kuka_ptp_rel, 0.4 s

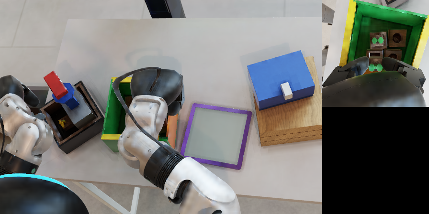R joints -53 3 53 30 -47 61 26, 344 41 75, -11 24 -96, 97 22 -6, 21, tips -20 75 128, -21 101 123, -51 43 53. L joints -31 32 -20 7 62 74 -40, 326 261 106, 15 -22 -96, 78 62 -2, 26, tips 20 64 126, 15 91 124, 47 33 51. Camera 1 -199 854, 40 25 -88, 12 -97 -23

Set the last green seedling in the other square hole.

R: PTP_REL {A1 0.50, A2 0.14, A3 -0.21, A4 0.44, A5 0.12, A6 -0.51, A7 -0.86}
R: GRIP(17.7)
L: GRIP(31.6)
